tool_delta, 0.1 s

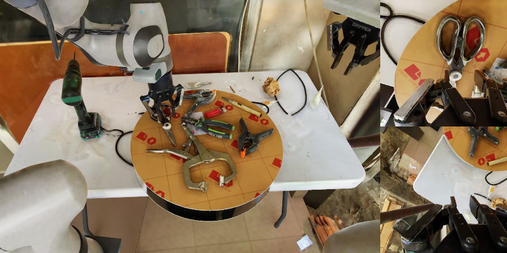R 368 351 504, 0 100 -1, -61 1 79, 31. L -83 577 561, 8 99 -15, 90 -1 43, 48. Camera 694, -1 75 66, 100 1 0

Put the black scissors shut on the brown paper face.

R500500500500500500499 L488488417499508485501
